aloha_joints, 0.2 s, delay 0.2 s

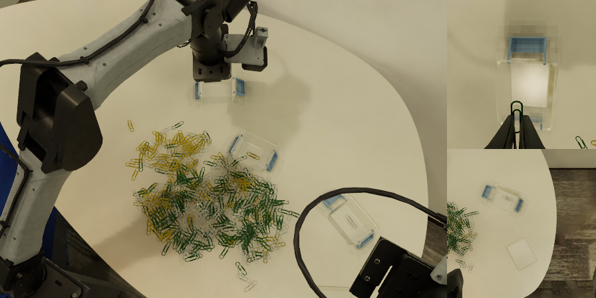R joints -12 77 97 -84 -5 -12, 275 -274 309, 45 0 -90, 2 -100 1, 98. L joints -10 137 128 -69 0 48, 506 140 96, 21 -4 -98, -83 -54 -15, 7. Camera 131 -103 799, 32 19 -93, 52 -85 0
[-0.175, 2.388, 2.239, -1.213, 0.001, 0.834, 0.07, -0.208, 1.350, 1.698, -1.465, -0.087, -0.212, 1.00]

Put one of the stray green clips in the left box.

[-0.171, 2.550, 2.286, -1.202, -0.006, 0.821, 0.05, -0.208, 1.350, 1.698, -1.465, -0.087, -0.212, 1.00]
